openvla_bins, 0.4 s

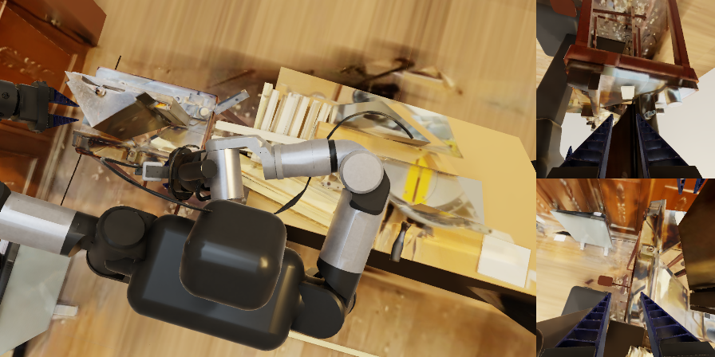R -256 -8 1066, -66 5 75, 1 -100 8, 43. L -505 -172 1114, 56 5 83, -1 -100 7, 35. Camera 1312, 0 -7 -100

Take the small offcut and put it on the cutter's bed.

done
